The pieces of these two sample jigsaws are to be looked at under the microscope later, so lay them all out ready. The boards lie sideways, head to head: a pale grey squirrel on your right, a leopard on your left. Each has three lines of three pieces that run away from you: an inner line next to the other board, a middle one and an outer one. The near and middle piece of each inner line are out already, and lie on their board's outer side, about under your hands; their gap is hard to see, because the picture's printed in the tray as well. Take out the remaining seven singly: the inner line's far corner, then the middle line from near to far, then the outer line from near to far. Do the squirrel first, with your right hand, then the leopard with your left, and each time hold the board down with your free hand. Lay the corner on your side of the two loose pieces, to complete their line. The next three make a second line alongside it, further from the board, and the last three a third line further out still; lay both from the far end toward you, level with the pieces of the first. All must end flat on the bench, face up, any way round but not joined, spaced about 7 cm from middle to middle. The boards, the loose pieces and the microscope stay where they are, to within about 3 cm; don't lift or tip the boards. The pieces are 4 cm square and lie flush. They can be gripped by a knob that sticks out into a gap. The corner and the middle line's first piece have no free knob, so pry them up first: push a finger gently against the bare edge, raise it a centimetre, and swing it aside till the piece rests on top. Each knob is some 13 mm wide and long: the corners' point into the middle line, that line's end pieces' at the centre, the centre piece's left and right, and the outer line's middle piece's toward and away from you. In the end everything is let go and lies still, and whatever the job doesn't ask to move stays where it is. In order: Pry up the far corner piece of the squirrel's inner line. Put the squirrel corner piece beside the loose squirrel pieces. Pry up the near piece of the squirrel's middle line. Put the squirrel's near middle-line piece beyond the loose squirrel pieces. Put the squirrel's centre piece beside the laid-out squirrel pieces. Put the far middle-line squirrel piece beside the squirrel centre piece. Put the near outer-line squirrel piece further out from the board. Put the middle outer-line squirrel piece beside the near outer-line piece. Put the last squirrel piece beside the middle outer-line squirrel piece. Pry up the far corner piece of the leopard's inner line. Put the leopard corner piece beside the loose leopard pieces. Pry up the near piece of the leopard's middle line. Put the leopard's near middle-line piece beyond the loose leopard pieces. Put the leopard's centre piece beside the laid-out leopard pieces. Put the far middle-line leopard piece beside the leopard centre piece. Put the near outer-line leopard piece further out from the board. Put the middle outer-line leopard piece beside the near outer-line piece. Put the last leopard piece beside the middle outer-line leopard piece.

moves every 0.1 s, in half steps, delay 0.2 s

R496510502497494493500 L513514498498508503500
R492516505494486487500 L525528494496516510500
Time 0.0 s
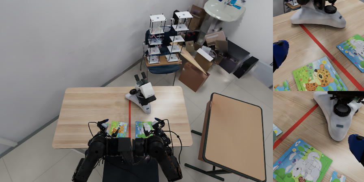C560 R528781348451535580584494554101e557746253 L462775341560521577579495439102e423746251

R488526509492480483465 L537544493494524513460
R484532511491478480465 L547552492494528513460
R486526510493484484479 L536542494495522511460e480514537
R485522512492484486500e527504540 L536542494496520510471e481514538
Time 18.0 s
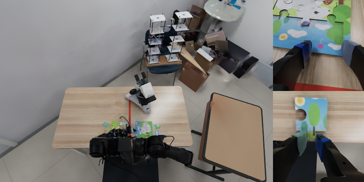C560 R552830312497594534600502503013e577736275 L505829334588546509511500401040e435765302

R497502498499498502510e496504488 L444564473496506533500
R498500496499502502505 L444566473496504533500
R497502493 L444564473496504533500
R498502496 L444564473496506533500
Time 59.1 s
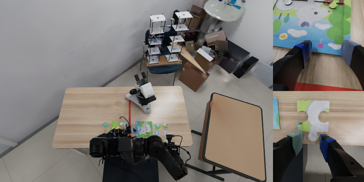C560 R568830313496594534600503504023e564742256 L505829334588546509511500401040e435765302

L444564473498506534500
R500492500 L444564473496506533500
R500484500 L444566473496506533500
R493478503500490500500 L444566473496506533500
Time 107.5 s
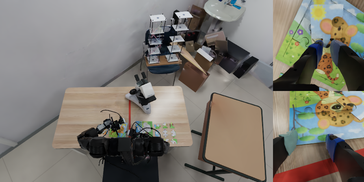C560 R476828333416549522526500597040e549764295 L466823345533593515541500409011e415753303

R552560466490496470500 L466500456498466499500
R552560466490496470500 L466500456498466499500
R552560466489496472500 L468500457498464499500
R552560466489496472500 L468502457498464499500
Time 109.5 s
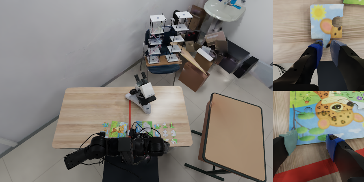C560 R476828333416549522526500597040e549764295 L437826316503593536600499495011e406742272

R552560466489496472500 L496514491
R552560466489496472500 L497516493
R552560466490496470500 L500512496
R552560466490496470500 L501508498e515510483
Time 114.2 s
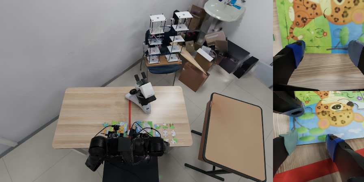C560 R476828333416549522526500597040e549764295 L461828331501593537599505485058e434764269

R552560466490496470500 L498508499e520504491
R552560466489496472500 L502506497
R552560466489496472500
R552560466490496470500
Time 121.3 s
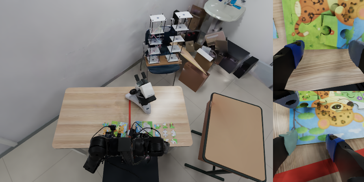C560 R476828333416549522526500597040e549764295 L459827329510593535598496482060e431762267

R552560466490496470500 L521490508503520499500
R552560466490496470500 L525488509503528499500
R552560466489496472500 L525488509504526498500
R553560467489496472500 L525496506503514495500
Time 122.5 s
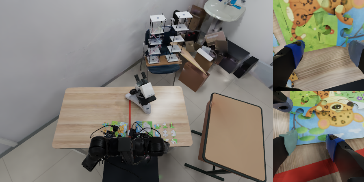C560 R476828333415548522526500597040e549764295 L459828329511594532593501463060e428762269

R552560466490496470500 L511496502
R552560466490496470500 L505498503
R552560466490496470500 L503498502
R552560466490496470500 L503500499
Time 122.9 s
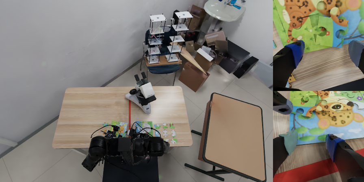C560 R476828333415548522526500597040e549764295 L461828329513594532593500462060e428762269

R552560466490496470500
R552560466489496472500
R552560466489496472500
R552560466490496470500
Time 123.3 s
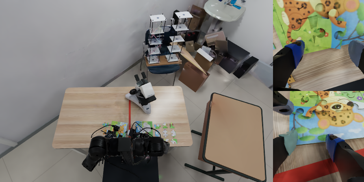C560 R476828333415549522526500597040e549764295 L461827329514594533592500462060e428762270

R552560466490496470500 L503508499498514499500
R552560466489496472500 L507516497498530499500
R552560466489496472500 L498516499499522502500
R552560466490496470500 L493512500501506503500
R553560467490496470500 L497506501
R552560466489496472500 L497506498
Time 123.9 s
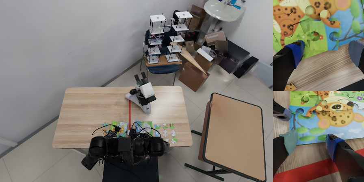C560 R476828333415549522526500597040e549764295 L463829329519593531587499450060e427762271

R553560467489496472500 L495506497499500502473
R553560467490496470500 L494504499499500502473
R552560466490496470500 L493504496496500502485
R552560466489496472500 L493504496496500502495
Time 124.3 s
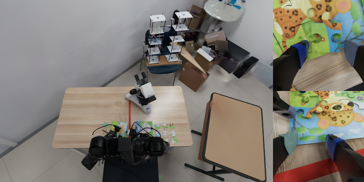C560 R476828333415549522526500597040e549764295 L463829330520593532586499450038e427762271

R552560466489496472500 L495504497499500502495
R552560466490496470500 L496504495499500502495
R552560466490496470500 L497504498499500502505
R553560467489496472500 L498504499
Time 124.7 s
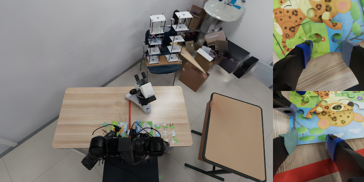C560 R476828333415549522526500597040e549764295 L463830330520593532586499450038e427762272

R553560467489496472500 L497504498
R552560466490496470500 L498504496
R552560466490496470500 L498496499
R552560466489496472500 L499490502
R552560466489496472500 L501474503
R552560466490496470500 L500460504
R552560466490496470500 L501470506
R552560466489496472500 L501488503
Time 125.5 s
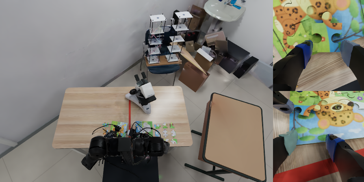C560 R476828333415549522526500597040e549764295 L463827329518594530586499449038e427762272

R552560466489496472500
R552560466490496470500 L501496503
R552560466490496470500 L501496503
R552560466489496472500
R553560467490496470500
R552560466490496470500
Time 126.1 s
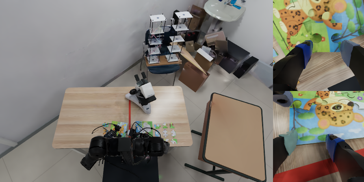C560 R476828333415549522526500597040e549764295 L463825330519593530586499449038e426761271

R552560466489496472500
R552560466489496472500 L483494508500492500500
R552560466490496470500 L465490518500486500500
R552560466490496470500 L446490530500480500500
R552560466489496472500 L439492535500478500500
R552560466489496472500 L444494529501482503500
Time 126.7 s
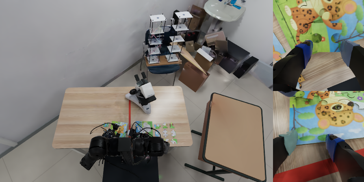C560 R476828333416549522526500597040e549764295 L459823332517593531589498455038e425760271

R553560467490496470500 L443496531501484503500
R553560467490496470500 L441500534500482500500
R552560466489496472500 L435500537502482501500
R552560466489496472500 L439500535502484501500
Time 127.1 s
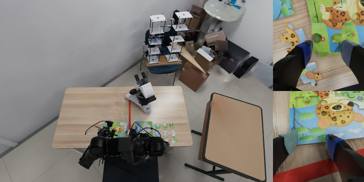C560 R476828333416549522526500597040e549764295 L447822338513594533595498468038e423760273

R552560466490496470500 L436500536502482501500
R552560466490496470500 L440498536502482501500
R552560466489496472500 L440504536500482500500
R552560466489496472500 L445510532500484500500
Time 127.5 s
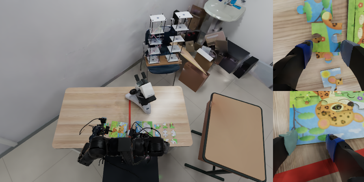C560 R476828333416549522526500597040e549764295 L435823344508594535598499481038e421760277

R553560467490496470500 L450512528501486503500
R553560467490496470500 L469508521500490500500
R552560466489496472500 L478510517501492498500
R552560466489496472500 L482514515501492498500
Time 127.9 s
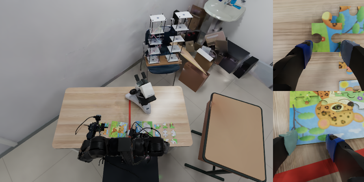C560 R476828333416549522526500597040e549764295 L425824350503594535600499492038e421760281

R552560466490496470500 L484516511500494500500
R552560466490496470500 L491512511500496500500
R552560466489496472500 L493510507500496500500
R553560467489496472500 L495508509
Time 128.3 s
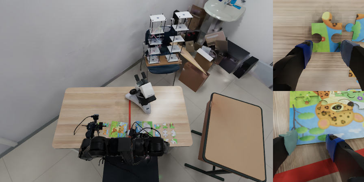C560 R476828333416549522526500597040e549764295 L420827352501594535600500498038e421761284

R552560466490496470500 L500512504
R552560466490496470500 L502514504
R552560466489496472500 L506512501
R553560467489496472500 L503508502
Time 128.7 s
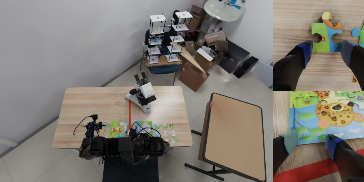C560 R476828333416549522526500597040e549764295 L418828353500594535600500501038e421761285

R552560466490496470500 L504504505501502498514
R552560466490496470500 L505502503500502500510
R552560466489496472500 L505500503500502500505
R552560466489496472500 L505500503
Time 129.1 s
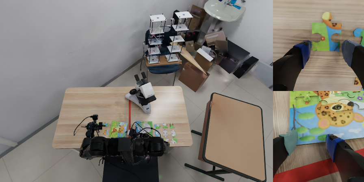C560 R476828333416549522526500597040e549764295 L418830353500594535600500501048e422761286

R552560466490496470500 L505500503
R552560466490496470500 L503500502
R552560466489496472500
R553560467489496472500
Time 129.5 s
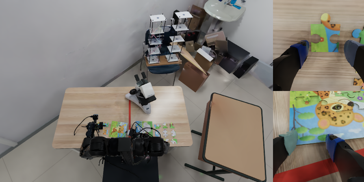C560 R476828333416549522526500597040e549764295 L419830353500594535600500500048e422761286

R552560466490496470500
R552560466490496470500
R552560466491496473500 L500492500
R552560466489496472500 L500484500
R553560467490496470500 L508480498501510498500
R552560466490496470500 L513480494500518500500
R552560466490496470500 L522480490500528500473
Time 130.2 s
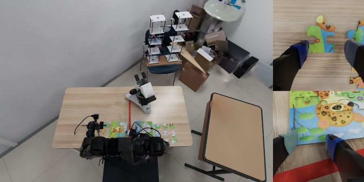C560 R476828333415548522526500597040e549764295 L420828354502593536600499497048e422761286

R552560466490496470500 L534480490500536500473
R552560466490496470500 L541484487499540502485
R552560466490496470500 L543486487499540502500
R553560467490496470500 L542488486498540499500
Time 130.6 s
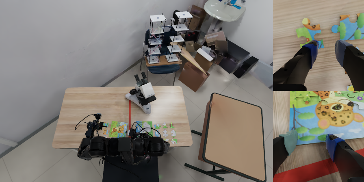C560 R476828333415548522526500597040e549764295 L426824353509593535597499477022e419759284

R552560466489496472500 L542490486498538499500
R552560466489496472500 L540494489499538502500
R552560466490496470500 L542498489499540502500
R552560466490496470500 L540498492502540501500
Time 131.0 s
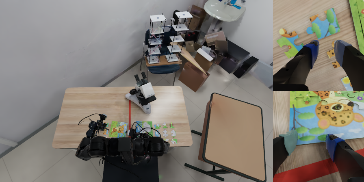C560 R476828333415549522526500597040e549764295 L435822350519593530587498450021e417758284

R552560466490496470500 L540498492502538501500
R552560466489496472500 L540498492500538500500
R552560466489496472500 L542498493500540500500
R553560467490496470500 L542498493500538500500
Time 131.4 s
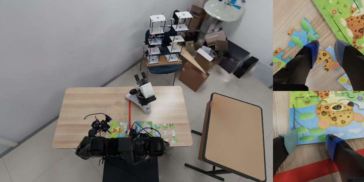C560 R476828333415549522526500597040e549764295 L443822348526594524569499428021e417758286

R552560466490496470500 L542498493500538500500
R552560466489496472500 L545498492501540498500e489488533
R553560467489496472500 L545498492501538498500e487484537
R553560467490496470500 L536502492501538503500
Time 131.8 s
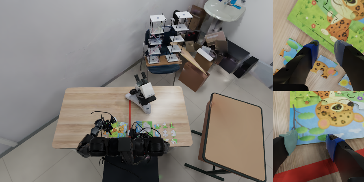C560 R476828333415549522526500597040e549764295 L452821346532593515546499411021e417758291

R552560466490496470500 L539506494502538501500
R552560466489496472500 L543508491500538500500
R552560466489496472500 L544508490498538499500e507494542
R552560466490496470500 L524504496500522500500e496484537
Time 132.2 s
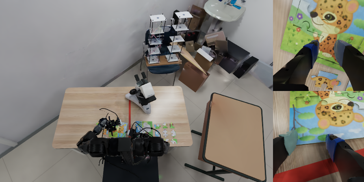C560 R476828333415549522526500597040e549764295 L460822344535594507519500402021e417756297

R552560466490496470500 L515504498499520502500
R552560466489496472500 L515506498499522502500
R552560466489496472500 L520506498500524500500
R552560466490496470500 L519506495500522500500
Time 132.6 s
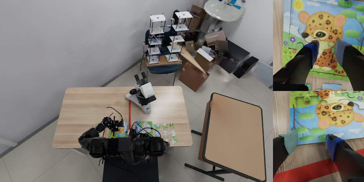C560 R476828333415549522526500597040e549764295 L467823343536593498497499400021e418755305

R553560467490496470500 L511508497501518503500
R552560466489496472500 L508508498500514500500
R552560466489496472500 L504510500500508500500
R552560466490496470500 L497514501
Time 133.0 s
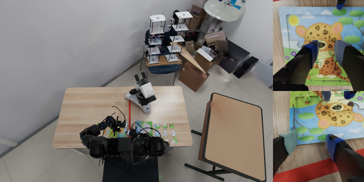C560 R476828333415549522526500597040e549764295 L471824342536593494484499401021e419753310

R553560467490496470500 L500514500
R552560466489496472500 L500510500
R552560466489496472500 L498504499
R553560467490496470500
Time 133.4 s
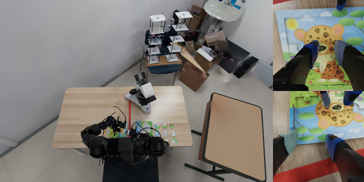C560 R476828333415549522526500597040e549764295 L470827343535594493482499402021e420753311

R550560468490496470500
R552560466489496472500
R553560467490496470500
R552560466490496470500
R552560466489496472500
R552560466491496473500 L501512498
R553560467490496470500 L499524497
R552560466490496470500 L498524496
R552560466490496470500 L499516494
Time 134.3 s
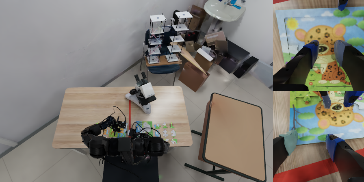C560 R476828333415548522526500597040e549764295 L470828343535593494482500402021e421753312

R552560466490496470500 L501508498
R552560466490496470500 L499506497
R552560466490496470500 L498504499500498500486
R552560466490496470500 L497504498499498502486
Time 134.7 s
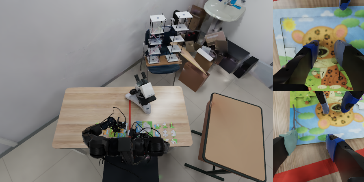C560 R476828333415549522526500597040e549764295 L470830343535593493482500402021e422754312

R552560466489496472500 L497504498499498502494
R553560467489496472500 L497504498
R552560466490496470500 L499496497
R552560466490496470500 L504490498
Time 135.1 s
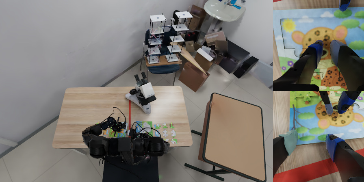C560 R476828333415549522526500597040e549764295 L471830343536593493482500402011e422754312

R553560467489496472500 L504474498
R553560467490496470500 L506460499
R552560466490496470500 L503472502
R550560468490496470500 L503488502e493490507
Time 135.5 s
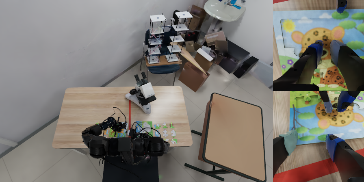C560 R476828333415549522526500597040e549764295 L471828342534594493484499401011e421754311

R552560466489496472500 L502494501e495492509
R552560466491496473500 L501494503
R552560466490496470500 L504494505
R552560466490496470500 L502496504
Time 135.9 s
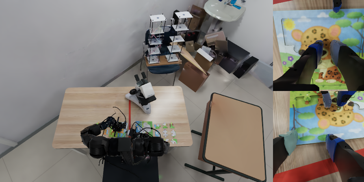C560 R476828333415548522526500597040e549764295 L471826341534594493483498401011e420752312

R552560466490496470500 L501496503
R553560467490496470500
R553560467490496470500
R552560466490496470500
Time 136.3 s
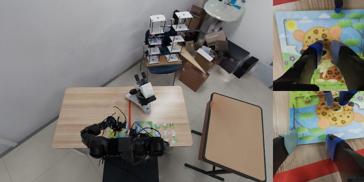C560 R476828333415549522526500597040e549764295 L471825342535593493483499401011e419752311

R552560466490496470500
R552560466489496472500
R552560466489496472500 L493498500500490500500
R552560466490496470500 L486496501500480500500
R552560466490496470500 L470494503502470501500
R552560466489496472500 L463496499500464500500
R552560466489496472500 L458496500500462500500
R552560466490496470500 L458496500500460500500
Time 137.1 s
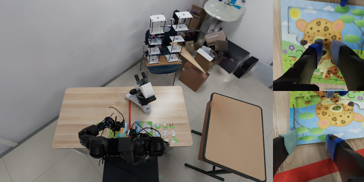C560 R476828333415549522526500597040e549764295 L467824343536593499499500400011e416751309

R552560466490496470500 L457496502500460500500
R553560467489496472500 L456496499499462502500
R550560468489496472500 L456498499499462502500
R552560466490496470500 L456500499500462500500
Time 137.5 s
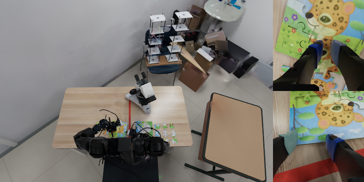C560 R476828333415549522526500597040e549764295 L459823343535593509527500404011e411749303

R552560466492496471500 L454502498500460500500
R552560466490496470500 L453502499500460500500
R552560466489496472500 L457502502500462500500
R552560466490496470500 L455502500500462500500
